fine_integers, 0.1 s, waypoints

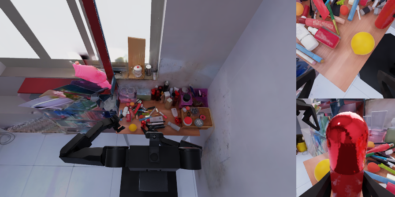R 337 69 97, 64 77 -3, 77 -64 -5, 41. L 340 263 135, 33 -47 -82, -82 -58 0, 98. Camera -155 45 1352, 53 -1 -85, 2 -100 2
33735,6948,9659,-17335,-7663,-16411,4144,34021,26262,13522,24449,-12657,7706,9806

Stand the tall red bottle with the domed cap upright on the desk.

33815,6953,8156,-17324,-7710,-16438,1844,34002,26229,13518,24455,-12662,7727,9902
